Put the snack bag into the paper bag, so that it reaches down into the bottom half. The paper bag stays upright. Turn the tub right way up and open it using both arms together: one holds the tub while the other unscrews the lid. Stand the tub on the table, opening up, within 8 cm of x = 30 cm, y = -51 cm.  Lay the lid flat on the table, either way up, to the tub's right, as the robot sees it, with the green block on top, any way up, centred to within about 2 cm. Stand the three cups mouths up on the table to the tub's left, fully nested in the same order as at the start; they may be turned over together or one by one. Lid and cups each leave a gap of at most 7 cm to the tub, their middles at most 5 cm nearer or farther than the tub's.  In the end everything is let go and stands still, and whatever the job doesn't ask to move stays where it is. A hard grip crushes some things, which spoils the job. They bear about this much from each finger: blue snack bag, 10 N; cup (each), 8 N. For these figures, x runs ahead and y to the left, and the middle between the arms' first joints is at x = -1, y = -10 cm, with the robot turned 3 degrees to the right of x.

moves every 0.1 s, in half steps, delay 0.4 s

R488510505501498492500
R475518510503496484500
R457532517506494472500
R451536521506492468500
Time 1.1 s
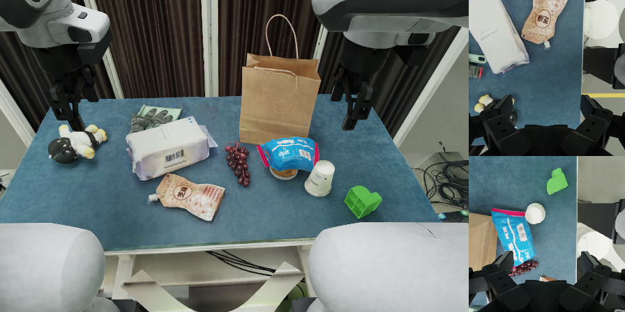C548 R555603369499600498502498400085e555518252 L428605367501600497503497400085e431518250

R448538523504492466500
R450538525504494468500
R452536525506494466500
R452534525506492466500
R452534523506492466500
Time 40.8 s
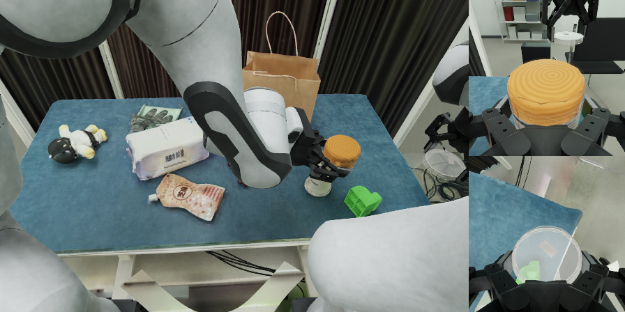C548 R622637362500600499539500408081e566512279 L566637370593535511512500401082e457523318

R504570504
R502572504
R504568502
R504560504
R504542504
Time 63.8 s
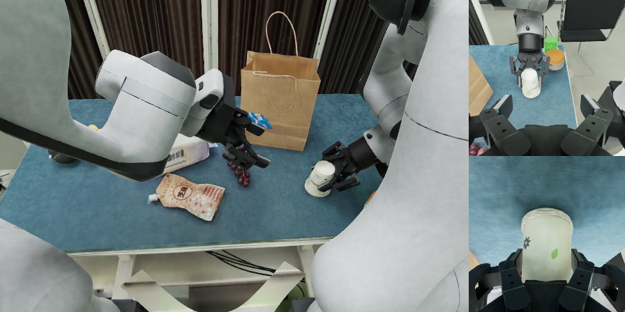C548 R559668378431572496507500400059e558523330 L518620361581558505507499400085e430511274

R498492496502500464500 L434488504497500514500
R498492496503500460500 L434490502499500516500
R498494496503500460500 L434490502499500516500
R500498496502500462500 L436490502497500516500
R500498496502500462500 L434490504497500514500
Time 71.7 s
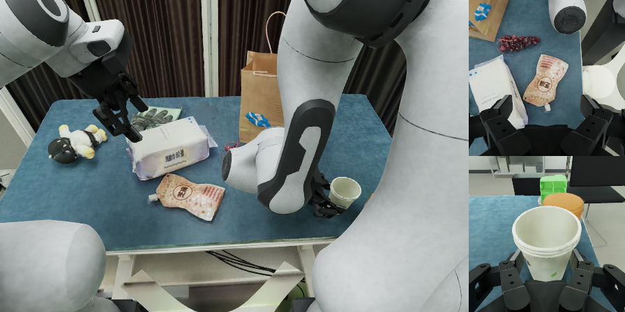C548 R572669362588547506507500400059e541525331 L455610367542591502507499400085e435518251

R494482500500500500523
R488464499500500500514
R480444497500500500505
R476440494
R478440493
R478442495
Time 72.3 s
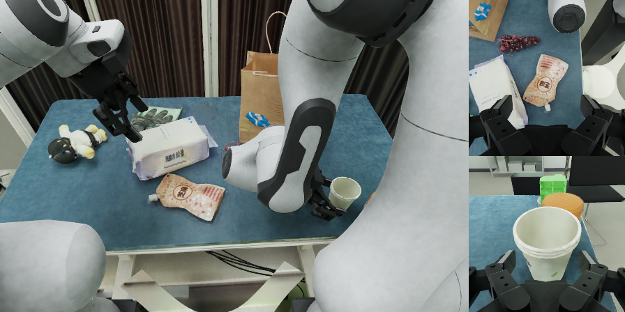C548 R571667362588548506507500400083e541524329 L455610367542591502507499400085e435518251

R480442495
R480442495
R482442493
R482442495
R484448495
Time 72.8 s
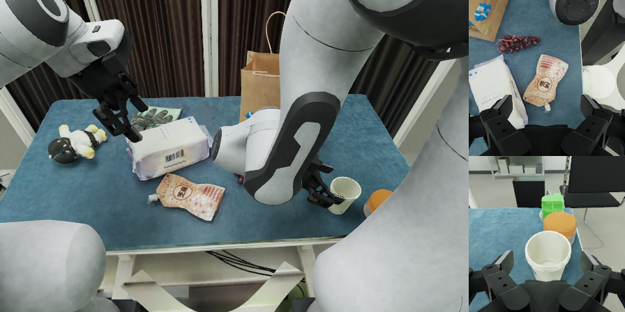C548 R566652362588548506507500400085e543516313 L455610367542591502507499400085e435518251

R484454495
R492476495
R496492498
R500504498
hold
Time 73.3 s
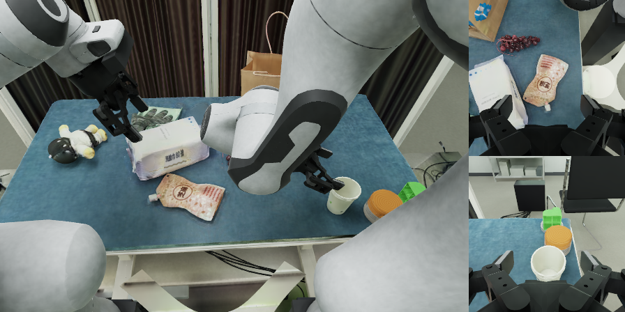C548 R562638362588548506507500400085e546512298 L455610367542591502507499400085e435518251

hold
hold
hold
hold
hold
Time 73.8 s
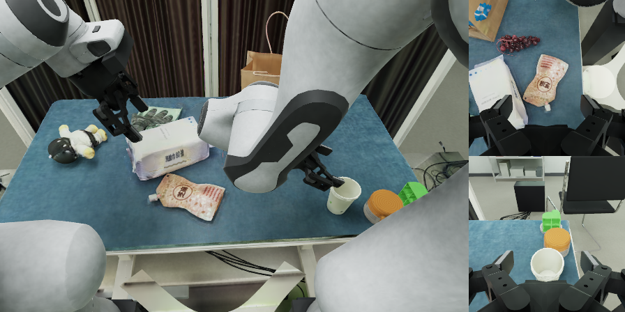C548 R561635361588548506507499400085e546511295 L455610367542591502507499400085e435518251

hold
hold
hold
hold
hold
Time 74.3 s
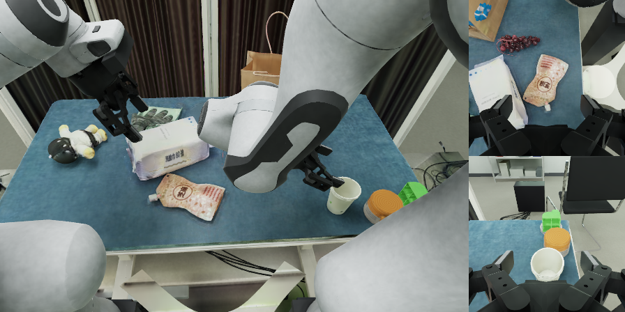C548 R561636361588548506507500400085e546512295 L455610367542591502507499400085e435518251

hold
hold
hold
hold
hold
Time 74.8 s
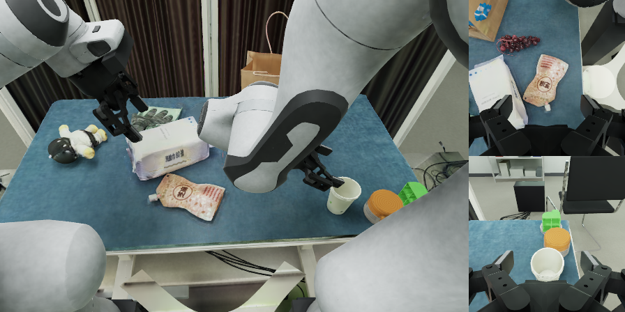C548 R561636361588548506507500400085e546512295 L455610367542591502507499400085e435518251

done
